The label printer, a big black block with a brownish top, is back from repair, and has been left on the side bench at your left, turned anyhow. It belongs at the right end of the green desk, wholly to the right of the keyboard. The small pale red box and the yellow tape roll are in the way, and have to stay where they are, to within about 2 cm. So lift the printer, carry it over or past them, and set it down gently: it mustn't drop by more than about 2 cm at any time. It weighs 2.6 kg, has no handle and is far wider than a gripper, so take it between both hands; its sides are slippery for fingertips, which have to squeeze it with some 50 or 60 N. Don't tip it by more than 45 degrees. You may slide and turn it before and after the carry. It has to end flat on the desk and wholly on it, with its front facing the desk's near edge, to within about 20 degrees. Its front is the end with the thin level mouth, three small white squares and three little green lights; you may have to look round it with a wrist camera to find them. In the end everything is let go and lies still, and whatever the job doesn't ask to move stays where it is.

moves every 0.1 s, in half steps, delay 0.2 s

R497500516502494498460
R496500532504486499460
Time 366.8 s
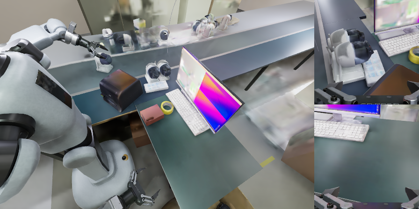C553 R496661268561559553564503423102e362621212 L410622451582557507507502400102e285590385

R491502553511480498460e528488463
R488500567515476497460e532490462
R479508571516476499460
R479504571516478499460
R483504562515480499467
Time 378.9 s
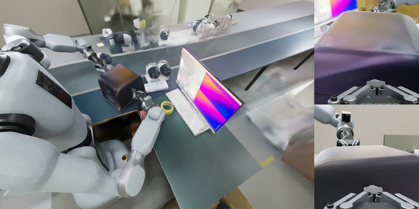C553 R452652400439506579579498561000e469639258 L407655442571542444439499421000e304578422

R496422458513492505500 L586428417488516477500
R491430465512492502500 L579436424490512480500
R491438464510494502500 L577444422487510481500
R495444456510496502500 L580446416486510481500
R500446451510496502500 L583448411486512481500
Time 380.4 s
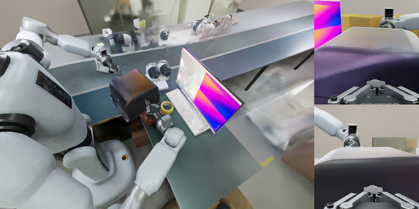C553 R479642364447506584584499553000e469630229 L442645413569523431430496429000e321575436

R500468471506498501500 L565454411496516491500
R512470460506500499500 L578452397496518491500
R498468479508498500500 L555454411496514491500
R498472481508498502500 L553456411496514491500
R501470474508498502500 L558456404495516493500
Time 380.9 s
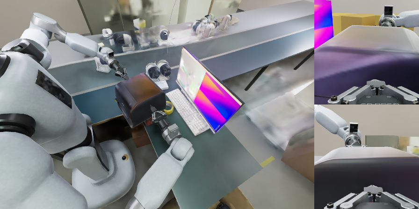C553 R488641353451508587587498549000e468625221 L453645403565524428426497433000e333572442

R513470464506500501500 L575456393496518491500
R504470480506500501500 L559456408496514491500
R499472484508498502500 L549454408496514491500
R503474476508498500500 L562452404496514491500
R517472467506500499500 L571450390494516491500
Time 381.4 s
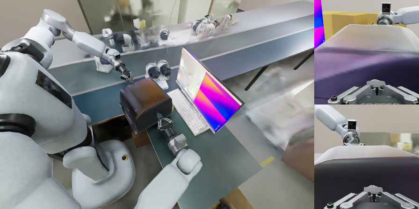C553 R497641342456510589590499545000e467621214 L463645394560526424422496437000e347569446

R503470484508500500500 L559450408494512489500
R500472488508498502500e504484489 L559450412494512489500
R504474480508498502500e505482487 L562448404494514489500
R517476469504500499500 L577444393494514489500
R505474487506500499500 L563444409492510488500
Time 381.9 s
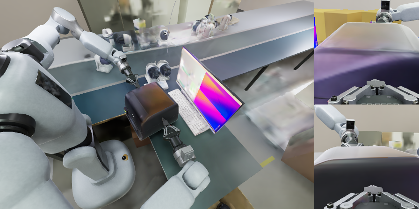C553 R505641331461511591592499539000e466617209 L473646383555527421419496442000e361567448

R502472490508498500500 L561446410492510488500
R505472485508498500500 L566446405492510488500
R518476471506502499500 L577440391491512486500
R507472487508500500500 L562438404491510486500
R504476491508498502500 L558442406491510486500
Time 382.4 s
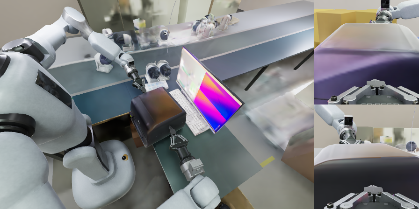C553 R515641320467514593594499533000e466612205 L484646373552527419416496446000e376567448

R505478487506498501500e505488497 L565440403491510486500
R519478475506502499500e506482493 L576438389491510486500
R510474490506500499500 L561434402489508485500
R505480495506500499500 L556440403488508487500
R506484491506500499500 L561444402490508488500e582496470
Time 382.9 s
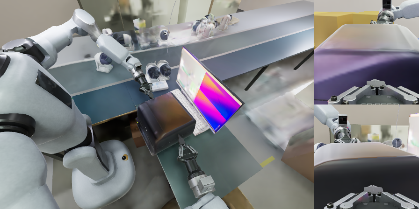C553 R525641309475516596597499525000e465608202 L496646362549525417414497448000e391568445

R517486479504502499500 L574442388490510488500e596496460
R507480495506500499500 L557442401490508488500
R506482499506500499500 L553448400490508488500
R511484496506500499500 L558448395488508487500
R522488484504504499500 L572444384488506487500
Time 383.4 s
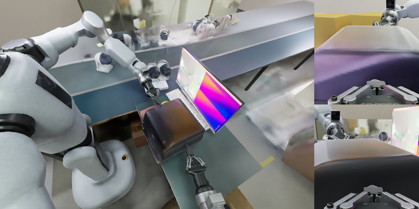C553 R533643298483520597599500517000e465606200 L506648352548525416413497450000e404569440

R510482500507500497500 L557438397488506487500
R509486504507498497500 L555440399488506487500e566496456
R512492500504500499500e513496509 L558448393488506489500e571500449
R522498494502502498500e513494507 L563458382492506490500
R509490508502498498500 L546456395490506490500
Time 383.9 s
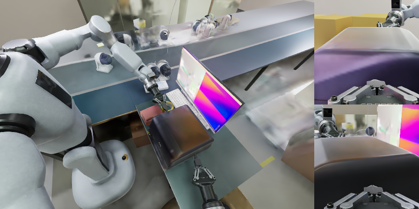C553 R542646288493523597600499508000e465604200 L516650343548524416413498450000e416572434

R510490510503498496500 L544456393490504490500
R514498509500498498500 L551454390490502490500
R524506501498502498500 L563454380490502490500e569504432
R511496518 L545448397489504492500e557496442
R507500526502494498500 L543456399493504493500
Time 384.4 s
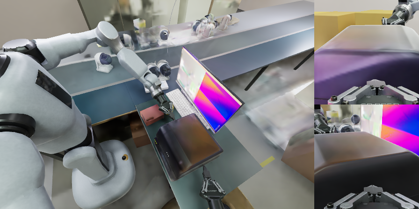C553 R552651277502531595600498498000e467602200 L527655331550525417415498448000e426575425

R512510523498494500500 L548464393493502493500
R521514517496496501500 L554474382495500493500
R513500527500494500500 L536466391493502494500
R512504533500494500500 L532464392493502494500
R513516535496494501500 L538470393493498496500
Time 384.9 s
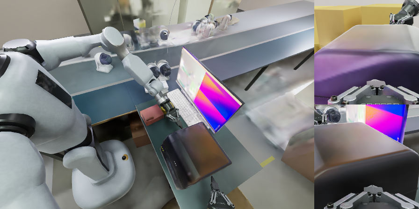C553 R562658266510541591600498490000e471602204 L537662321553530421417499444000e436578414

R516522534493494503500e534500535 L541474388493498496500
R514508540498494500500 L530466390491502496500
R504504550502492500500 L520464402491504496500
R494508558504488501500 L513462415491502496500e523500458
R487508563504488503500 L507460424489502496500e519496465
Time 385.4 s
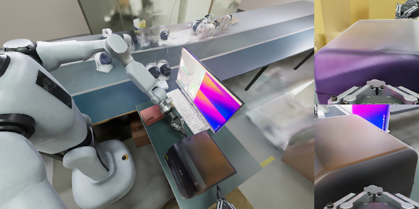C553 R568666258514552584599498485000e475601207 L543671313557536426421499439000e441582406

R487500567506488501500 L503460425491506494500
R500500500500500500500 L500500500500500500500
R500500500 L500500500
R498486518 L496486499
R498490518 L500490500
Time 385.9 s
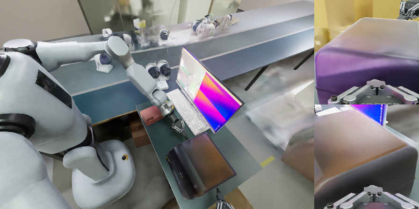C553 R568670257513555583599499485000e476601209 L544673313558537427422498437000e443583403

R496492518 L500492500
R496494518
R496494518
R496494518
R497494516
R504492501498498498500 L494498517502502502500
R511492484495498495500 L487496532504504503500
R519476465496502491500 L482480547502504500500
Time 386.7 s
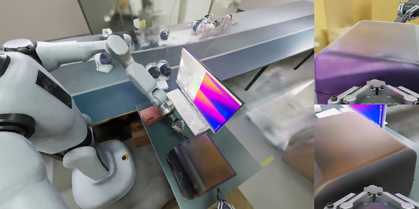C553 R568669258514555582599499485000e475601208 L543672313557537427422498438000e442581405

R522466449496508491500 L476468546498506500500
R520448453498506489500 L478450536496506497500
R515436468502502488500 L485440525495506493500
R509430484504500489500 L488432510494508491500
R505430487504498491500 L493432505493506493500
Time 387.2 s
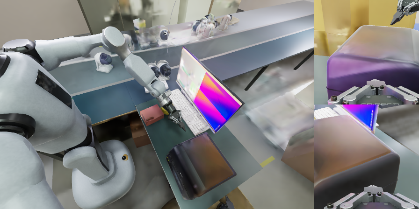C553 R573660250520555581598491483000e474597205 L540663324555536424419498441000e438575412

R504456493501498494500 L498456502497504495500e495474505
R503486496 L498484500e502484498
L495506497
L495504497
R498502498 L496502497
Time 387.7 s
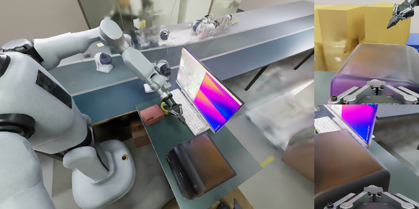C553 R574649248522552583598486484000e472594201 L539653325554531422417500444000e436569415

hold
R499504496
R500504498
hold
hold
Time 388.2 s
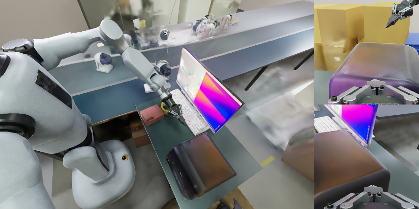C553 R574649248522552582598485483000e472593201 L539653325553531421417500444000e436569415

hold
R500500500500500500540 L500500500500500500540
R500500500500500500540 L500500500500500500540
R500500500500500500540 L500500500500500500540
R500500500500500500540 L500500500500500500540
R500500500500500500540 L500500500500500500540
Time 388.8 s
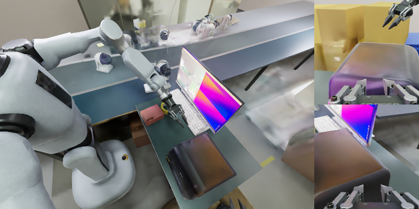C553 R574650248522552582598486483034e472593201 L538653325553531421417500444034e436569415

R500500500500500500540 L500500500500500500540
R500500500500500500534 L500500500500500500535
R500500500500500500521 L500500500500500500521
R500500500500500500510 L500500500500500500510
hold
